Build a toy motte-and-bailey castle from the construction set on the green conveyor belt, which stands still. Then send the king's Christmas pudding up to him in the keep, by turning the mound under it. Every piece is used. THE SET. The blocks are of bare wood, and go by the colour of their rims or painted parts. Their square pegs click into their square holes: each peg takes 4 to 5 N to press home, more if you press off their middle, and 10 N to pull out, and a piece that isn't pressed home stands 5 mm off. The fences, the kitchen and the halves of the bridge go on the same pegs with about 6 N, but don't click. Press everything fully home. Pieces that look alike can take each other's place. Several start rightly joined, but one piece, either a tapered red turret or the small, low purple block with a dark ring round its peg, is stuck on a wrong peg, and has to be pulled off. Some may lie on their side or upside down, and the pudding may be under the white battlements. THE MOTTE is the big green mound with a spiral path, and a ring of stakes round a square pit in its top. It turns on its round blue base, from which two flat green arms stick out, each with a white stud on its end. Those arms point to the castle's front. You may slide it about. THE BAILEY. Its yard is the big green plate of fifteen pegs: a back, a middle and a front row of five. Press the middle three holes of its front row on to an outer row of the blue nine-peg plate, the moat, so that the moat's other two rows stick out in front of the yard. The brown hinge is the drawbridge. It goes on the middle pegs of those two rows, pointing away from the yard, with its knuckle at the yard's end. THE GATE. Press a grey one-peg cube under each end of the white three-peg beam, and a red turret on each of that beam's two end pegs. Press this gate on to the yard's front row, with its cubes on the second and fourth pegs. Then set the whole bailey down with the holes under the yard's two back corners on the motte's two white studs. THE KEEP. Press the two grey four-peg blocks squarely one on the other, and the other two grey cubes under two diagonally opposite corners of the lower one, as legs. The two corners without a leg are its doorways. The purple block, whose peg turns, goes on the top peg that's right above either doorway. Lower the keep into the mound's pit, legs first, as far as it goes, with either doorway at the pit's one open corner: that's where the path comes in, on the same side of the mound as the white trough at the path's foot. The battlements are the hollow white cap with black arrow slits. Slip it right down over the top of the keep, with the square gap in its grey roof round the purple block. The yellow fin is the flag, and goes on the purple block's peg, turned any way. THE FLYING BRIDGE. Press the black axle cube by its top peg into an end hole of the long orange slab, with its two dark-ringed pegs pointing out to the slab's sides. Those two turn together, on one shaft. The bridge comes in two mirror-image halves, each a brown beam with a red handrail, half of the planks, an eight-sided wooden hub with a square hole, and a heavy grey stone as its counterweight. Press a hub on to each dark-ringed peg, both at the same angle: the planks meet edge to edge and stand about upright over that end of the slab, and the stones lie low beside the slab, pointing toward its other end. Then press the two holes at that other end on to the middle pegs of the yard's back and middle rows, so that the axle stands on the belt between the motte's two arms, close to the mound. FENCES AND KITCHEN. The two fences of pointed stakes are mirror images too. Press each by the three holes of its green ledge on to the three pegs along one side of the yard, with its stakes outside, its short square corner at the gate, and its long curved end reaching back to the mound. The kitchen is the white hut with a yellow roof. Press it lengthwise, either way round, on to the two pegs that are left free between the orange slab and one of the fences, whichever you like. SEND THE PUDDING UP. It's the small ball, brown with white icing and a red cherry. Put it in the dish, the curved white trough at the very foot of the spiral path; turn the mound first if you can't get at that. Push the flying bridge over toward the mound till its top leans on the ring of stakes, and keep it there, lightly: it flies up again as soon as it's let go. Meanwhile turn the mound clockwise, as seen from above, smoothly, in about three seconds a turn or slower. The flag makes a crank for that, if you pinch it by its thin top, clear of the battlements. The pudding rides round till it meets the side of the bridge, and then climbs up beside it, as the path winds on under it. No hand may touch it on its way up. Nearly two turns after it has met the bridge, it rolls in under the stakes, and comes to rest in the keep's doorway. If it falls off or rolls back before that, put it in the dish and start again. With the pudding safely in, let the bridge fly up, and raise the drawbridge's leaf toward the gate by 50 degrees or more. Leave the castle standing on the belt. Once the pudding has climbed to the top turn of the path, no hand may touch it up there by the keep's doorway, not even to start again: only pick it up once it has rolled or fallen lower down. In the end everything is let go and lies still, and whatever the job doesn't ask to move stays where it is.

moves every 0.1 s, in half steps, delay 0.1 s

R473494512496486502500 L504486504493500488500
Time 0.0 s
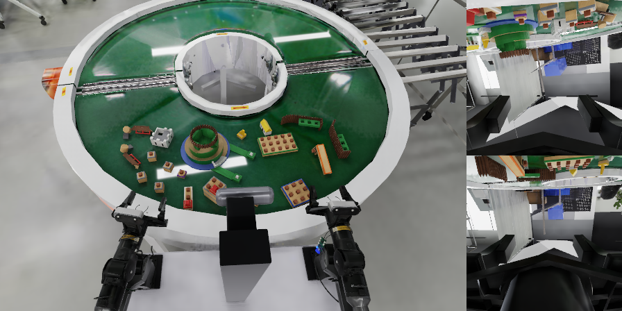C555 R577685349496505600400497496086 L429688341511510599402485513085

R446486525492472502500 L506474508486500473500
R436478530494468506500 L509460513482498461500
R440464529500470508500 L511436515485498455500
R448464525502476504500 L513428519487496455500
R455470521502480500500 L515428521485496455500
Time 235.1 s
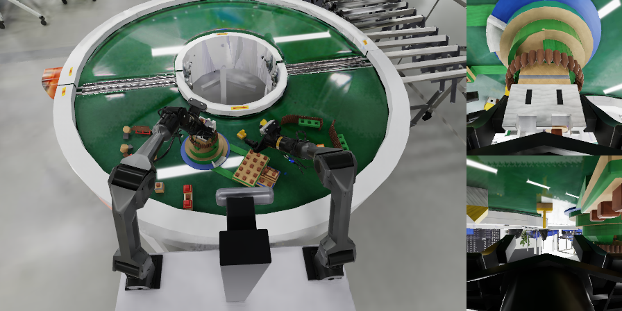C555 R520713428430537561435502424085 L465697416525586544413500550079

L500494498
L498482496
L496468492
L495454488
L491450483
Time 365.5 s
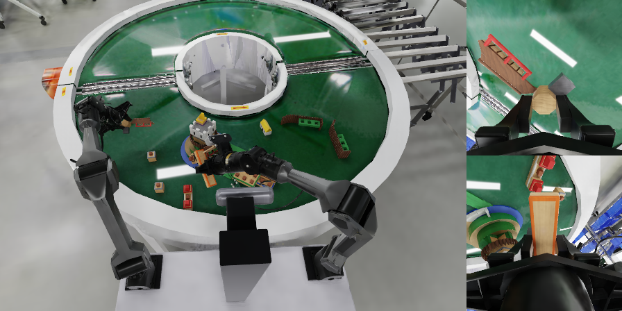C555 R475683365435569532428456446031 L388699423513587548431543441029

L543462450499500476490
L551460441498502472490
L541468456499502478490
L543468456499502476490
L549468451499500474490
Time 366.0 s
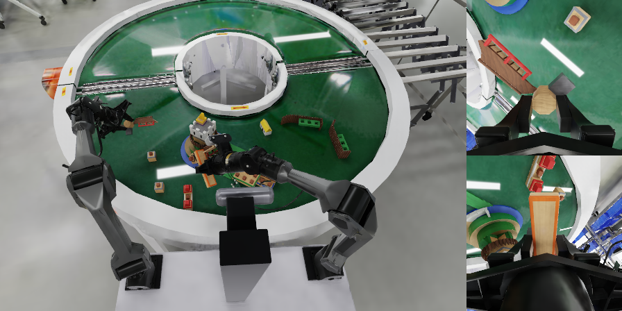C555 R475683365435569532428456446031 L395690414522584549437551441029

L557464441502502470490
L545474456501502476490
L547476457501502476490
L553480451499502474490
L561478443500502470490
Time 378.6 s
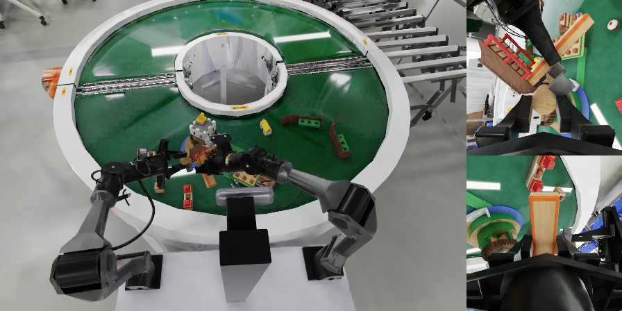C555 R475683365435569532428456447031 L459679365571545554483585451029

L504502502
L504502502
L504504502
L504504502
L504502502
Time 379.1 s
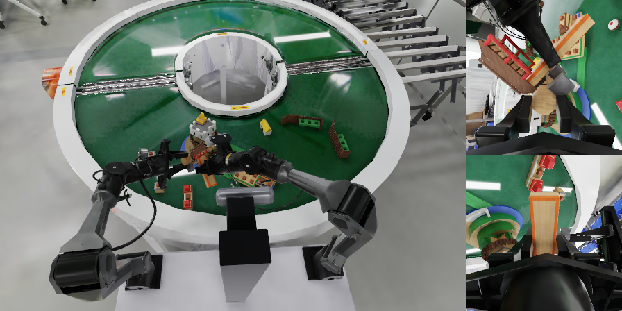C555 R475683365435569532428456447031 L459679365571545554482586451029

L504498500
L506498498
L506498494
L502502494
L498506494
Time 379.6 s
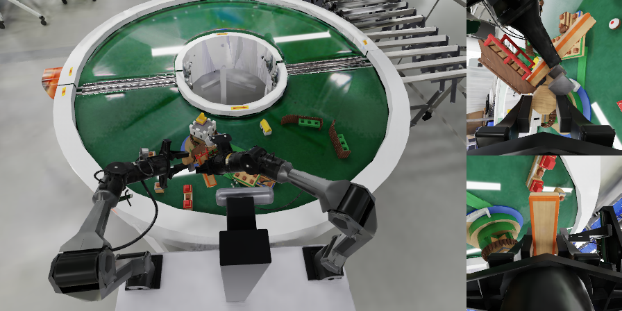C555 R475683365435569532428456447031 L460679366570545555482586451029

L496506498
L494506502
L494502504
L496498504
L500492502
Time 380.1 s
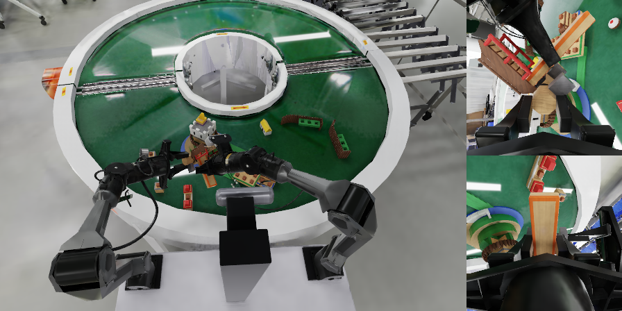C555 R476683364435569532427456447031 L460680366571545555483586452029

L502488502
L502490498
L504492496
R492488496502498506490 L506498496500502500490
R487478489501498510490 L506502498
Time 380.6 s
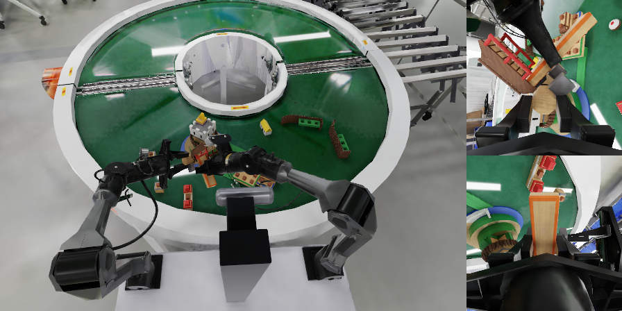C555 R475683365435569532428456447031 L460680366571545554483585451029

R481470487501498512490 L508504496498504500490
R477462485503498514490 L508506496
R479462485503498514490 L508506496
R479464487503498514490 L508506496
R481464487505496512490 L508506494
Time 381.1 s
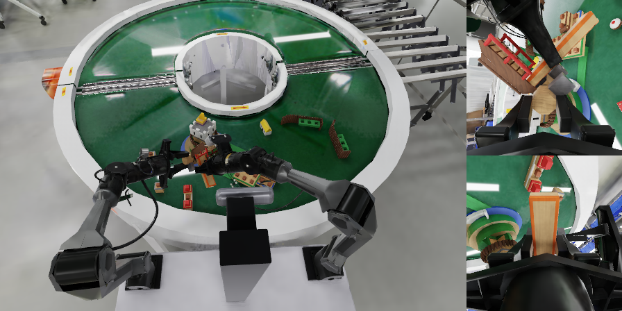C555 R475683364434568531428454448031 L460680366570545555483586451029

R481464487505496512490 L508506494
R486474491506496508490 L506504496
R490480493506496504490 L506502496
R494484496506498502490 L504502496
R494484496506498504490 L504502496
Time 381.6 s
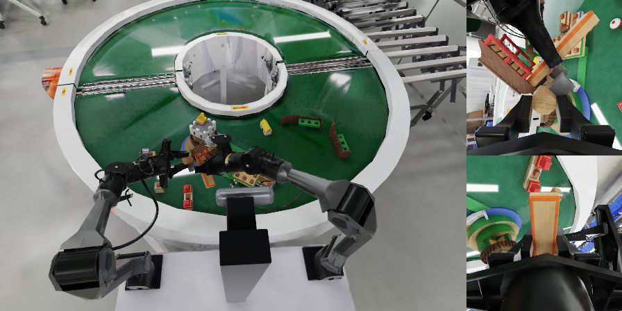C555 R475683364434568531428454448031 L460680366571545555483586451029

R496488498506498502490 L504500496
R500492500506498500490 L502498496500502500490
R502496502504498498490 L502496496
R506500504504498496490 L502496496
R506500504 L502496498
R504500502 L502496498
R504500502 L502496496
R504500502 L502496496
R504500502 L500496498
R504500502 L500496498
R504500502 L502496496
L502496496
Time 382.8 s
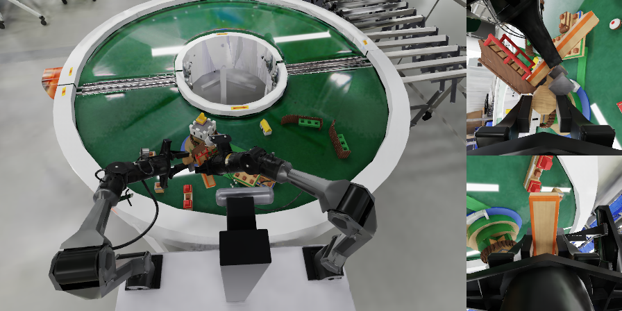C555 R475683364434568531428454448031 L460680366571545554483585451029

L502496498
L500496498
L500496496
L502496496
L500496498
L500496498
L500496498496498496490
L500496498490494491490
L500498500487492489490
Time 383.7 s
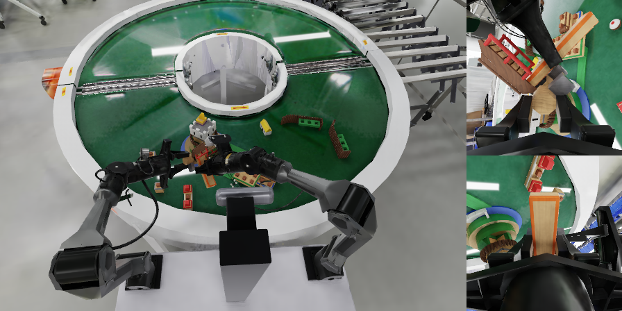C555 R475683364434568531428456446031 L460680366571545554484585450029

L500498500485490487490
R488482491500500506490 L502502500483490487490
R477466485501498514490 L504506500481490487490
R467452476501498520490 L506510498485494489490
R460436472503496526490 L508512496488498493490
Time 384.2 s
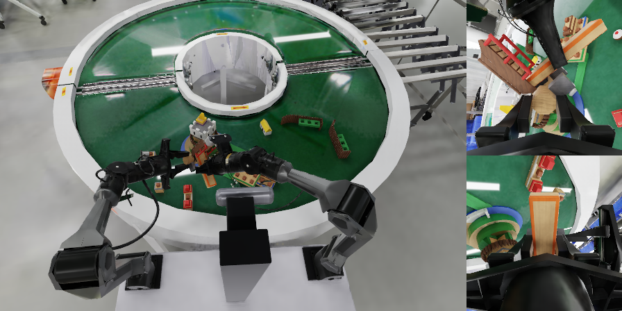C555 R475683365434569532428455447031 L461680366571545554493581442029

R450422463504496530490 L510516495490502497490
R444410461506494534490 L508520492490504499490
R437394452506492540490 L511524491488504499490
R431378444509490547490 L515526491488506499490
R433380446509492545490 L515526491488506499490
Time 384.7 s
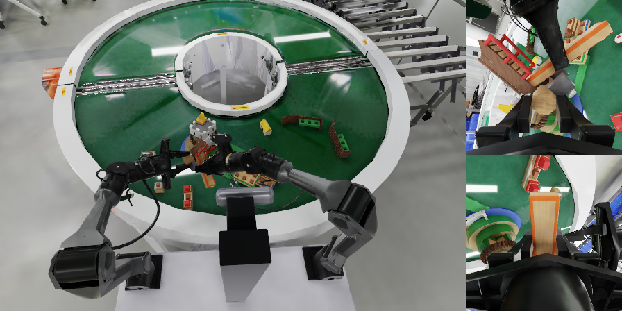C555 R475682364433568531429452449031 L461680367571545555496580440029

R433382446510492543490 L515526489490506499490
R435382446510492541490 L515522489490508499490
R435382446510492541490 L515524489490508499490
R442398455510492535490 L513518489492506500490
R452416463510492527490 L511514491494506500490
R460432470509494521490 L509512490494504500490
R467448478509494515490 L506510492496504500490
R477462485508496508490 L502508494
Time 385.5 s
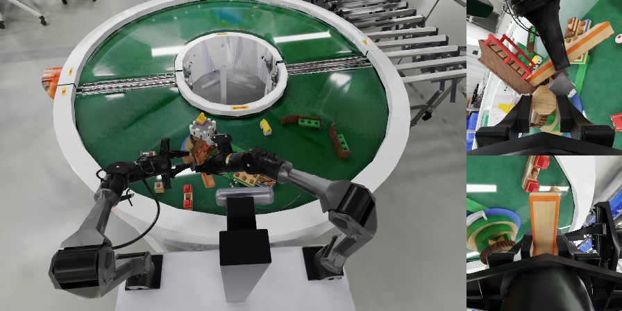C555 R475682364433567531429452449031 L461680367571545555497580440029

R486478491508496504490 L500506496498502502490
R498494498506498498490 L498502496
R508508506504498492490 L496498498500500502490
R504506504 L496500498
L496500498
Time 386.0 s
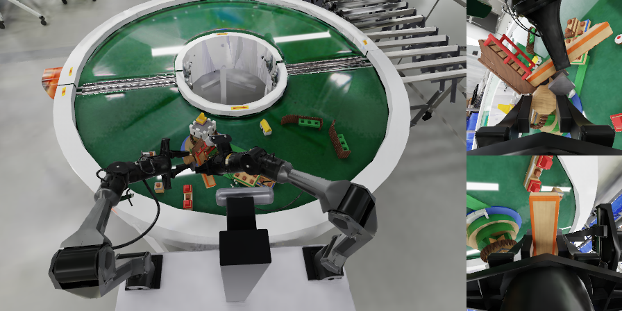C555 R475683364434568532428455447031 L461680367571545554496580440029

L496500500
L494500500
L494500500
L494500500
L494500500
L494500500
L496498498
hold
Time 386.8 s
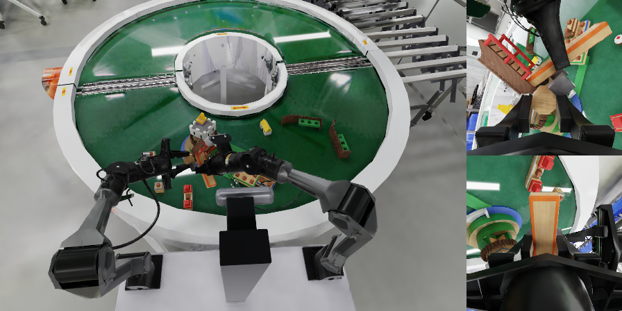C555 R475683364434569532428456447031 L461680366571545554496580440029

hold
hold
hold
L500500500500500500523
L500502500500500500523
